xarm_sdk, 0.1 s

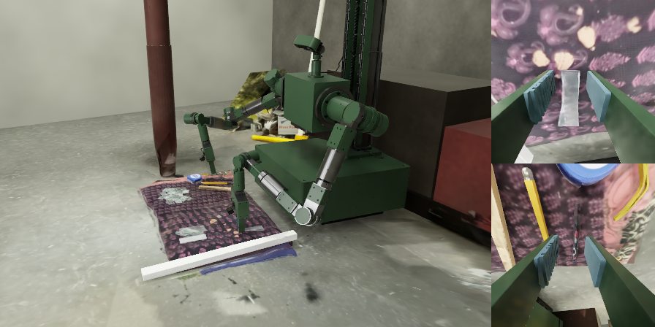R 342 -413 61, -20 3 -98, -16 -99 0, 32. L 385 138 18, -3 -3 -100, -14 -99 4, 39. Camera 900 1614 861, -32 -88 -34, -94 34 0
right.set_servo_cartesian([342.0, -413.2, 61.1, 179.7, 11.6, -9.1])
right.set_gripper_position(321)
left.set_servo_cartesian([384.8, 137.7, 18.4, 177.8, 1.7, -8.3])
left.set_gripper_position(383)

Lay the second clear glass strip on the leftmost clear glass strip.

right.set_servo_cartesian([342.0, -413.2, 61.0, 179.7, 11.6, -9.1])
right.set_gripper_position(318)
left.set_servo_cartesian([385.5, 137.9, 31.0, 177.9, 1.6, -8.0])
left.set_gripper_position(384)
